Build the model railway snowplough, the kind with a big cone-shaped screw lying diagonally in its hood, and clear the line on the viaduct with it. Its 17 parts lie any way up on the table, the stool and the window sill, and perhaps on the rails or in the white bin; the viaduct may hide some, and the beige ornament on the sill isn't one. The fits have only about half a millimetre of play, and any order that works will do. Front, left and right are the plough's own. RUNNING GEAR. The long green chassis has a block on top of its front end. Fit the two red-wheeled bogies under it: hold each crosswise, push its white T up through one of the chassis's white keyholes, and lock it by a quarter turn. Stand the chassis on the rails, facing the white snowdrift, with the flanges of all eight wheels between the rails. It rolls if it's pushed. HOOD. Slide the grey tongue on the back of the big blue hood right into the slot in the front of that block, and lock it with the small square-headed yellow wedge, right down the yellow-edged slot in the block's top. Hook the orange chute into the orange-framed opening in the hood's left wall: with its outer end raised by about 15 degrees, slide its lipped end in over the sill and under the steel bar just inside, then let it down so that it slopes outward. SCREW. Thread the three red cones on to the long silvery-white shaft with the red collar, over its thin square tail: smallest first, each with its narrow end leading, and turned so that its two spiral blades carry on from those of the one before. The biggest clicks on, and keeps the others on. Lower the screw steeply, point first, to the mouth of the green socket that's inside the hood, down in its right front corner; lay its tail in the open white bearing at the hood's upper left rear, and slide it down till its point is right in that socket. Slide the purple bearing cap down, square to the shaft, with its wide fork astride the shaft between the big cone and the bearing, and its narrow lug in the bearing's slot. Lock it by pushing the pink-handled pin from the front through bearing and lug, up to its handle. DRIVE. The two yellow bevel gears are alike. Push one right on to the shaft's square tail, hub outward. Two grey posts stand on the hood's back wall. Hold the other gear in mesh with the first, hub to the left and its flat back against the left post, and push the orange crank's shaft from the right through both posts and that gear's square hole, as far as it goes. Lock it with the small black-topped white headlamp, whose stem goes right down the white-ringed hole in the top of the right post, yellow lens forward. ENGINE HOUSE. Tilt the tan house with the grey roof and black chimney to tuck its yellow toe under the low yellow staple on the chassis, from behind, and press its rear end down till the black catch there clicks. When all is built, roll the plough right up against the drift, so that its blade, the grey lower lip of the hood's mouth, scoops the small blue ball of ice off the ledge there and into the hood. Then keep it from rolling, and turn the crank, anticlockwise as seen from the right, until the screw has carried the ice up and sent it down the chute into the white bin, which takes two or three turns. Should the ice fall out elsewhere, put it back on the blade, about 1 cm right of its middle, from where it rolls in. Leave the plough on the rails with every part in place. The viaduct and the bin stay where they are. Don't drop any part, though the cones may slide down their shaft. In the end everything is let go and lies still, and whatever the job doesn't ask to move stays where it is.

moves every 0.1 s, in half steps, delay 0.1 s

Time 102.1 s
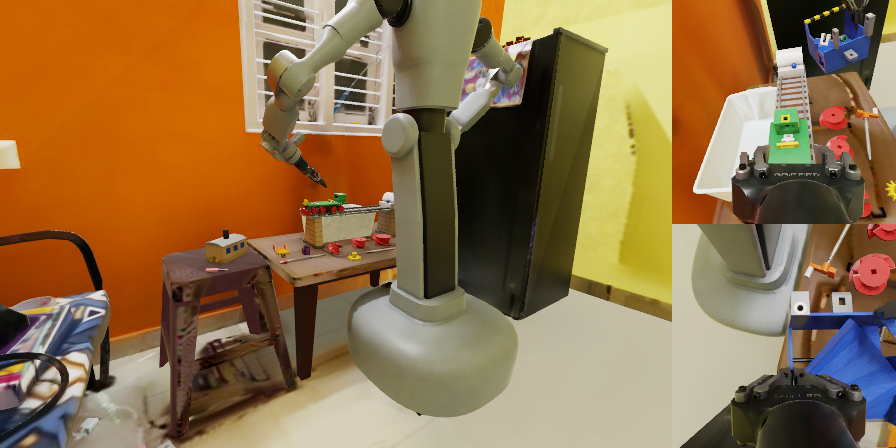C514 R624561610500598481426513566004e687423623 L486545593557564551555517418059e470456480

R455398515497508500497
R445406512495512504497
R427418507494516508497
R416426504495520511497
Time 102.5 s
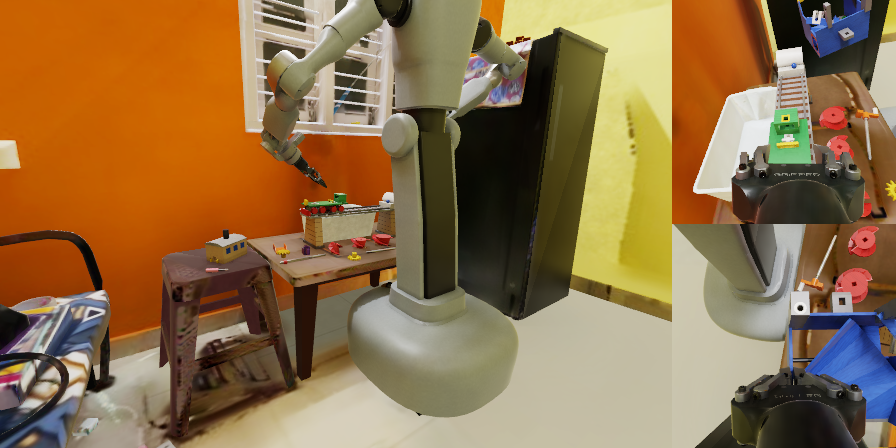C514 R617542612500597477432517572004e689416623 L486545593557564551555517418059e470456480

R417444500493518513497
R421460500493516513497
R424466497493518513497
R446476501499510509497
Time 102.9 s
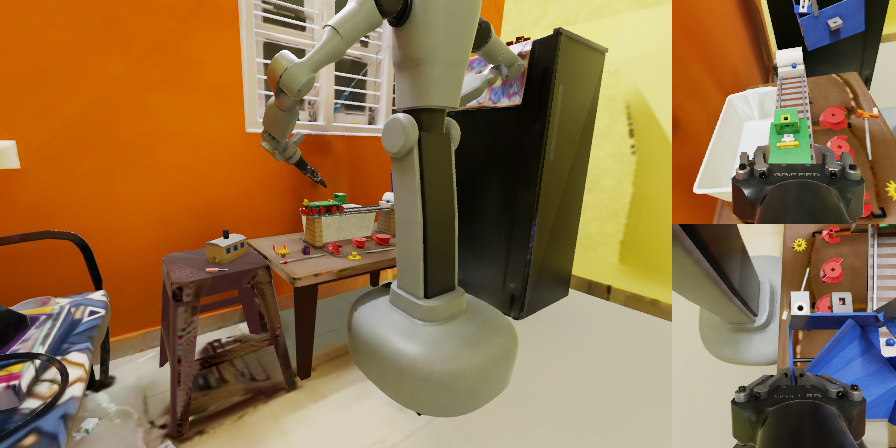C514 R603532611491595472443518580004e688416624 L486545593557564551555517418059e470456480

R446482501500508510497
R429482496497512510497
R417480495497512510497
R445486498499506509497
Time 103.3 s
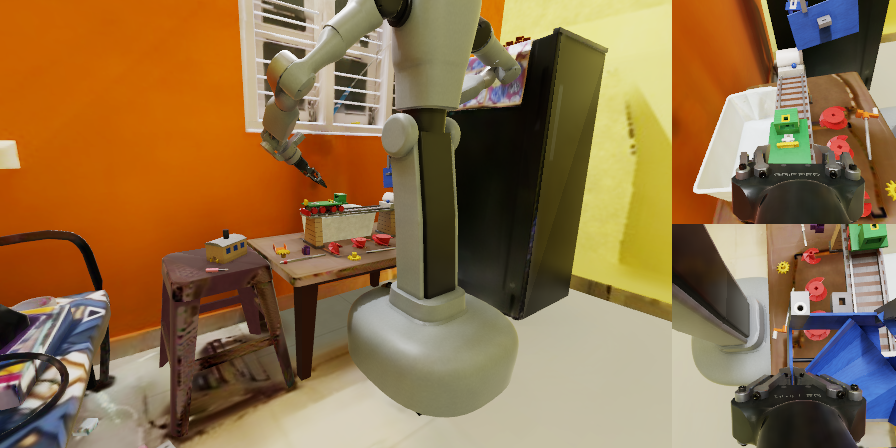C514 R591528611484594471450517585004e686420626 L486545593557564551555517418059e470456480

R446492503503504507497
R432498506505504506497
R414496500503504510497
R422506503507500505497
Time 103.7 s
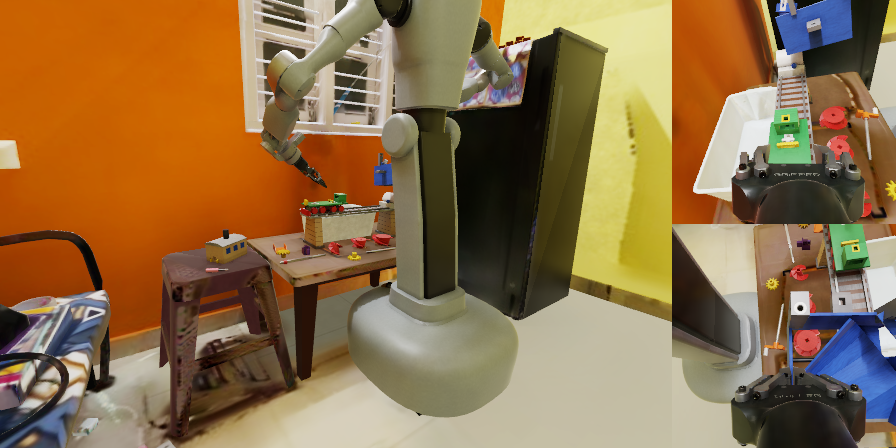C514 R579528610478594472453515587004e679423631 L486545593557564551555517418059e470456480

R429514513513496502496
R429516513512494504497
R455510507506496502497
R452514505506496502497e431488534
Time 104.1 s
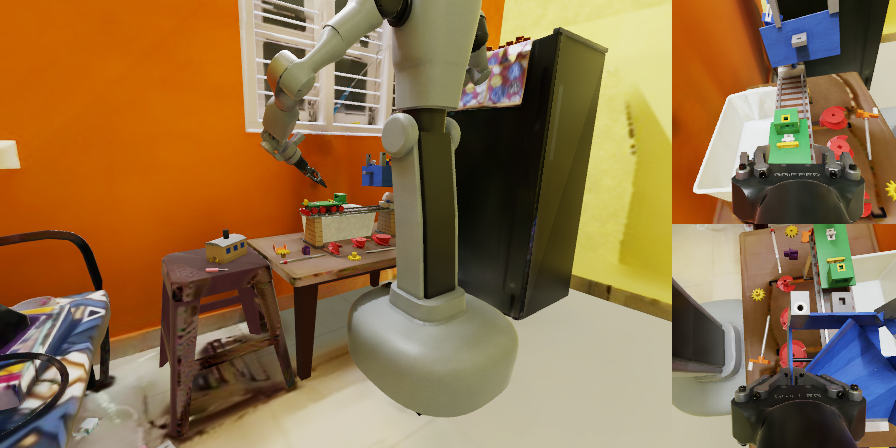C514 R566530611477595477452509587004e661417645 L486545593557564551555517418059e470456480

R438524507510494503497e408490540
R434522507510492503497
R440530504509494501497
R439540506509496501497e414512517
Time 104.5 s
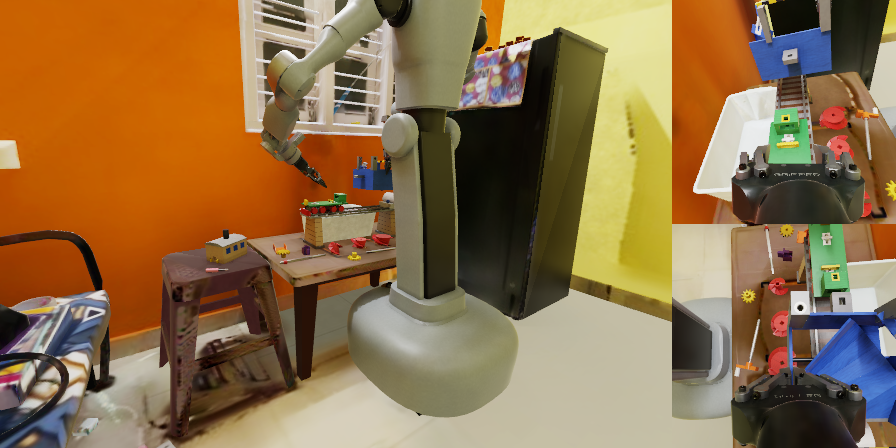C514 R556535613478596482450504586004e646417651 L486545593557564551555517418059e470456480

R461526499504496501497e434496514
R474526501504498501497
R472536505505498503497
R479528495e454496506
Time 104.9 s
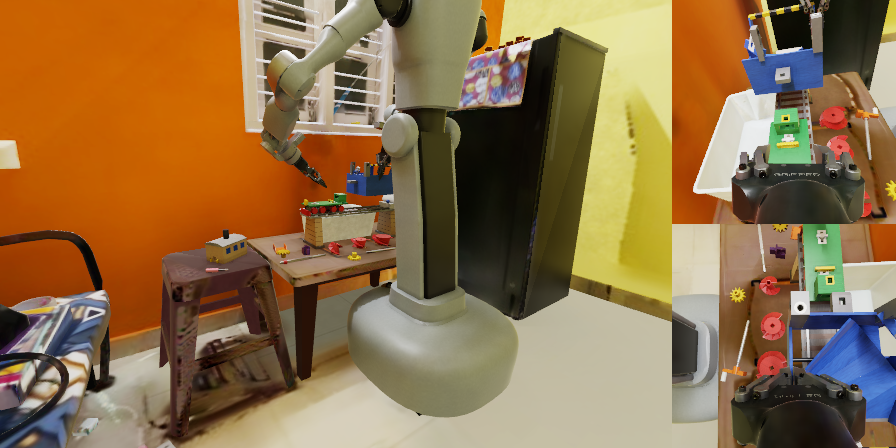C514 R549542614478597486448501585004e634418654 L486545593557564551555517418059e470456480

R488526496e455488507
R489528505
R492530501
R492516497e468492504
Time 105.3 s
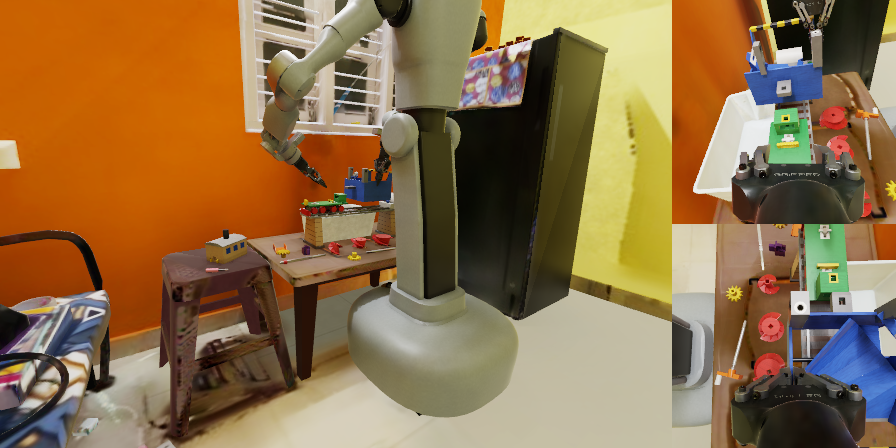C514 R547549613478597486447501585004e627419654 L486545593557564551555517418059e470456480

R491512496e462482505
R489512502
R492514501
R493514500e472492502
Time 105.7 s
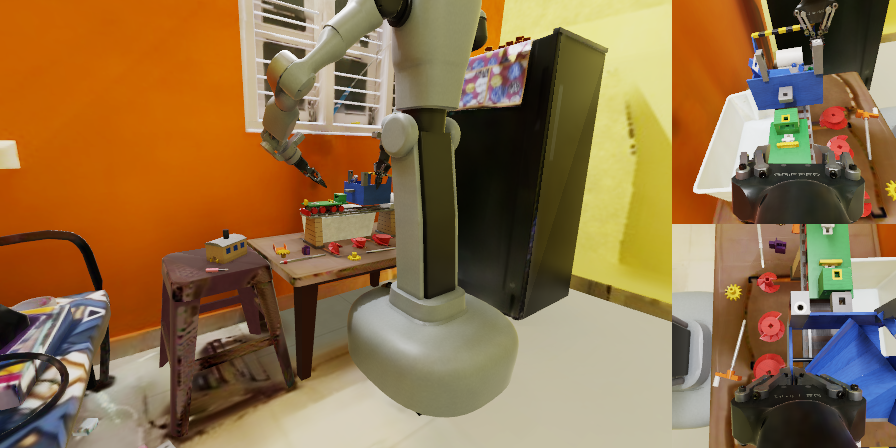C514 R547552613478597486447501585004e621418655 L486545593557564551555517418059e470456480

R491512496e464488502
R492510501
R490508503
R493504500
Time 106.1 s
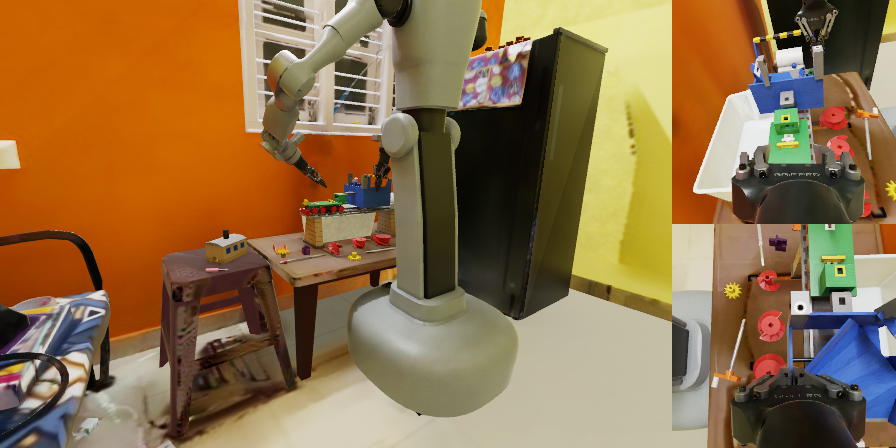C514 R546555613478597486447501585004e617417655 L486545593557564551555517418059e470456480

R492500497e486494500
R492498497e486492500
R492496501
R492496501
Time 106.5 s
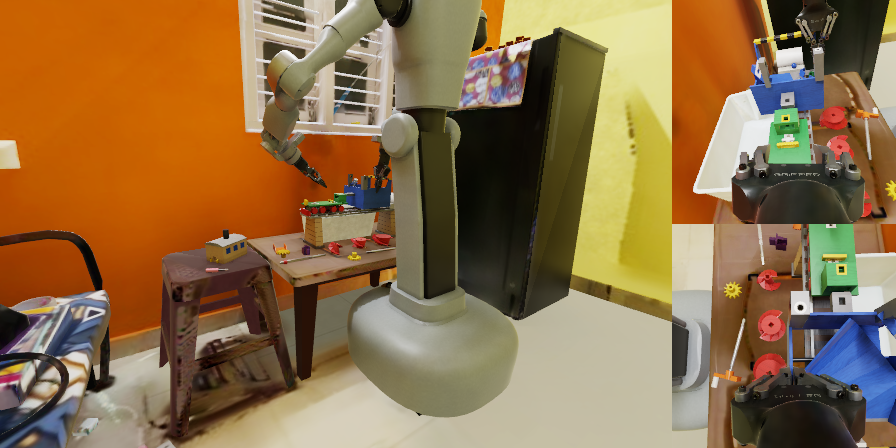C514 R547556612478597485447501585004e616417655 L486545593557564551555517418059e470456480

R491496499
R490496500
R494496498
R494496498
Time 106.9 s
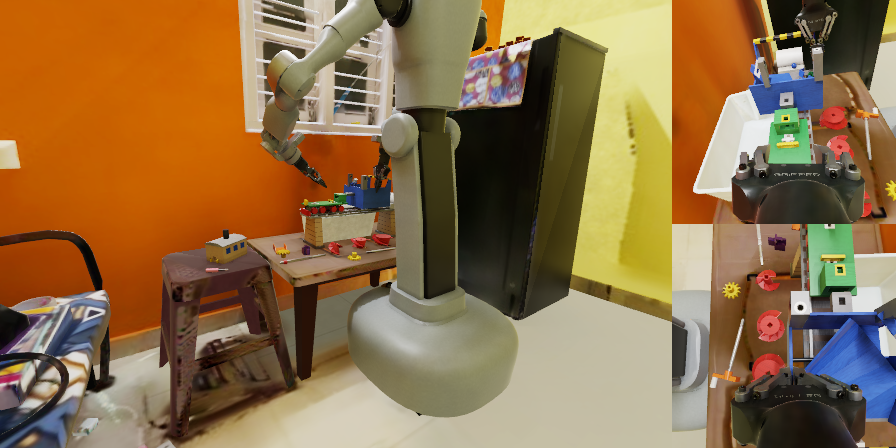C514 R546556612478596486447501585004e615416655 L486545593557564551555517418059e470456480

R494498498
R494498498
R494498498
R494498498
R494498498
R496498499
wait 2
R494504498
R492508497
R493508495
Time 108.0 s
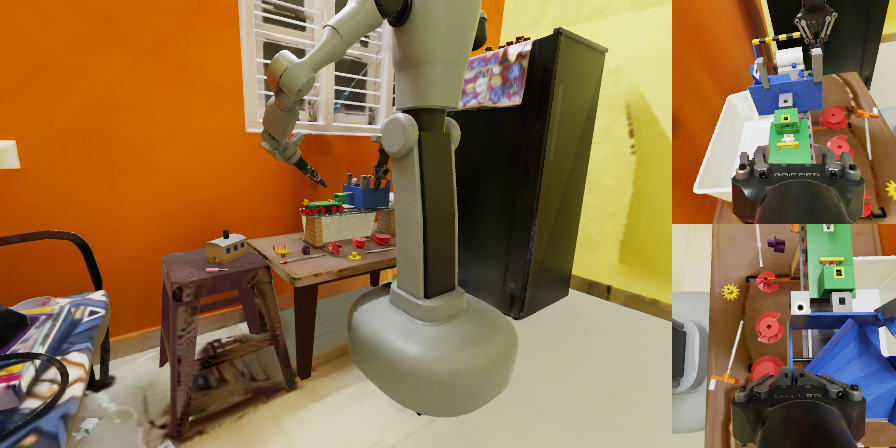C514 R545556612477596486447500585004e614417655 L486545593557564551555517418059e470456480

R496510495e470494498
R495512494e463492496
R497512500
R500506503
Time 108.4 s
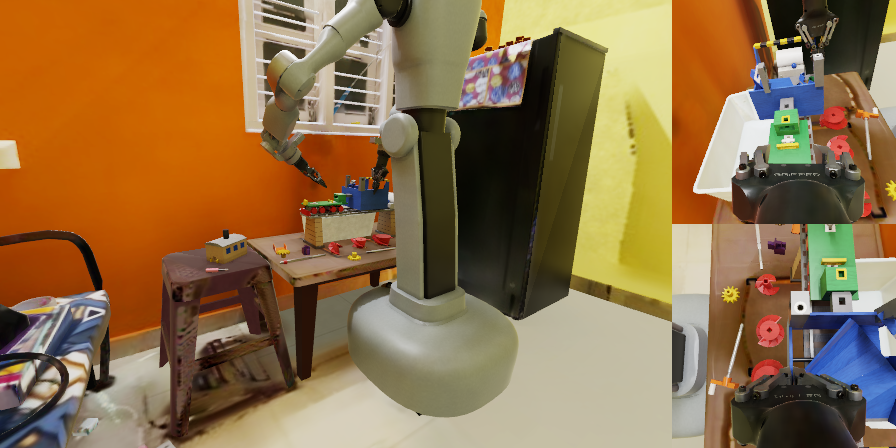C514 R543558611477596486447500585004e610416654 L486545593557564551555517418059e470456480

R503502500
R504502498
R506502499
R506502499
R504502498
R504502498
R506502499
R504502498
R504502498
R506502499
R504502498
R504502498
R504502498
R502502497
R501502496
R501502496500500497497e477490498
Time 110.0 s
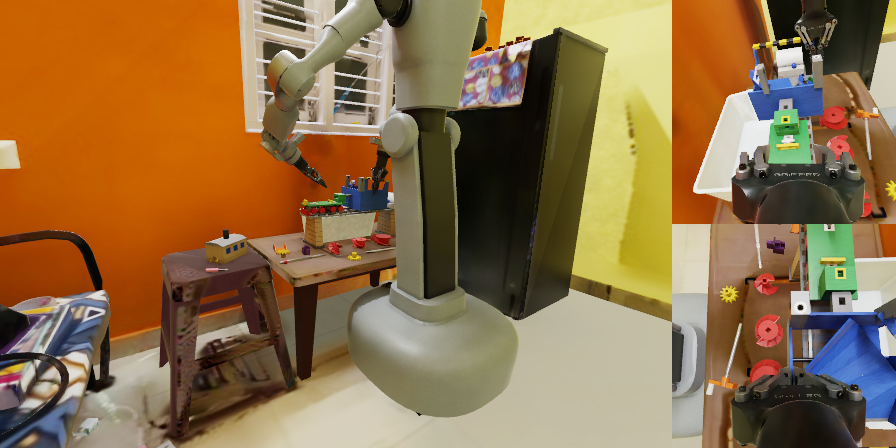C514 R543558611477596486447500585004e609416654 L486545593557564551555517418059e470456480

Re477490498
hold
R502502504
hold
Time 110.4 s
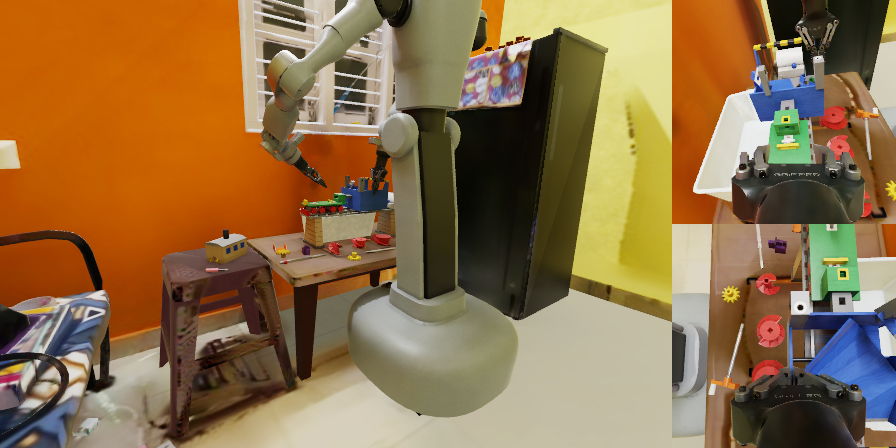C514 R543558610478596485447501585004e606415654 L486545593557564551555517418059e470456480

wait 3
R500500500
R500500497
R498500496
R496500495
R495500494e484494498
R493500493e482494497
R493500495
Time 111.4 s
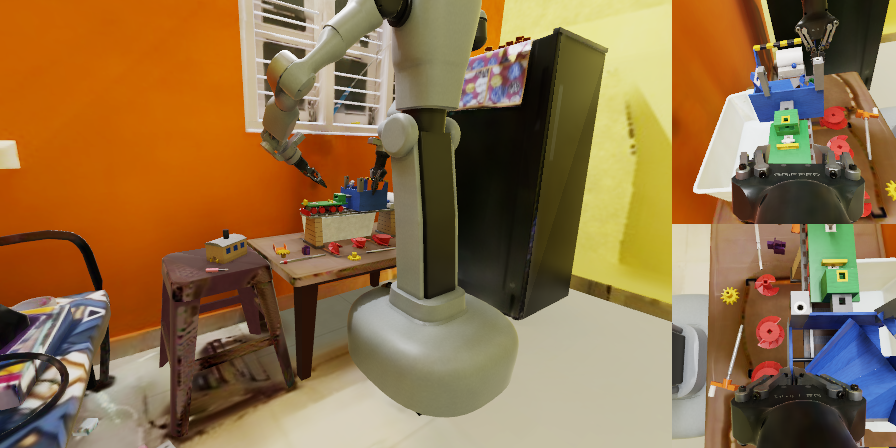C514 R542558610478596486448501585004e605415653 L486545593557564551555517418059e470456480

R494500498
R492500494
R490500493
R487500491
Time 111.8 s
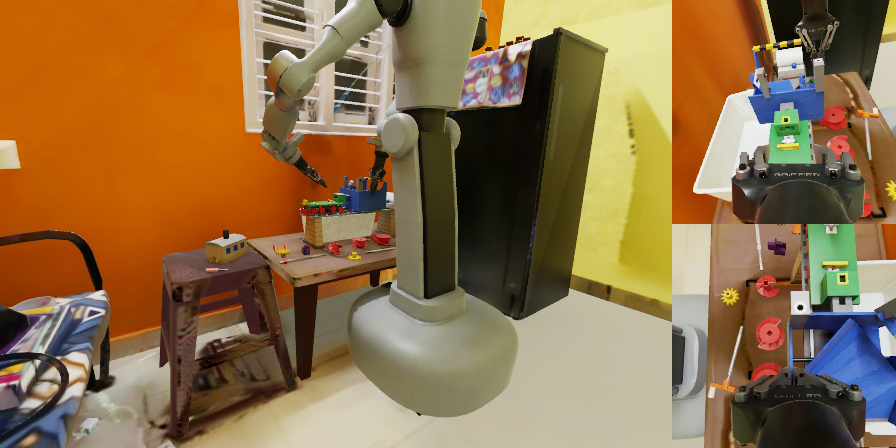C514 R541558609478597486447501585004e603415653 L486545593557564551555517418059e470456480

R487500491
R487500491
R487502491
R487502491
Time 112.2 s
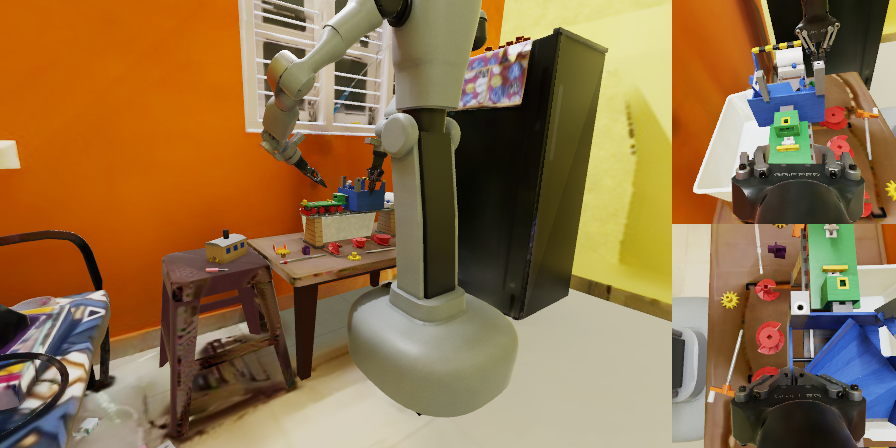C514 R539558608478597486447501585004e601415653 L486545593557564551555517418059e470456480

R487500491
R488500489
R488500489
R490500490
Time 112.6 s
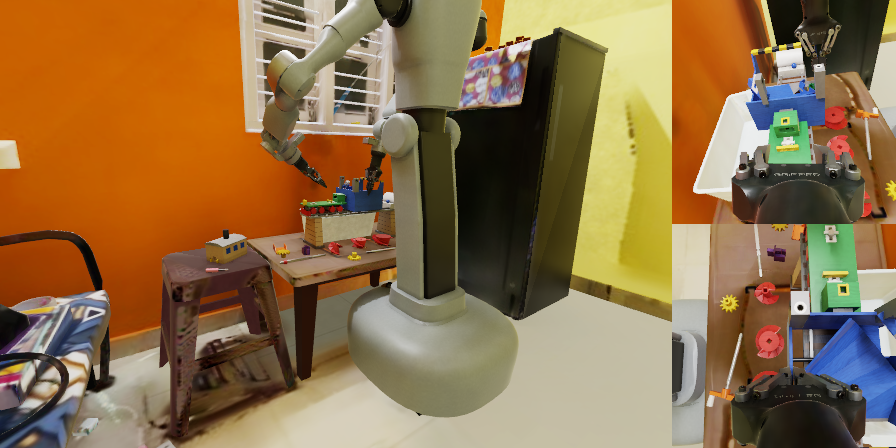C514 R536558607478597486447501585004e600416652 L486545593557564551555517418059e470456480

R491500491
R493500493
R493500493
R493500495
